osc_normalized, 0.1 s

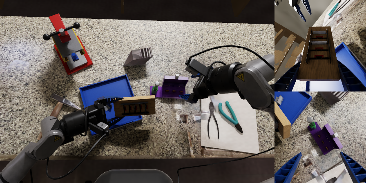R 432 -259 158, 24 36 -90, 83 -56 1, 97. L 367 10 81, 39 -89 -22, -65 -11 -75, 80. Camera 156 -12 848, 34 -6 -94, -1 -100 6

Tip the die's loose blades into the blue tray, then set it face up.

[0.000, 0.000, 0.000, 0.000, 0.000, 0.000, -0.92, -0.077, -0.142, -0.038, 0.033, 0.201, -0.050, 0.23]
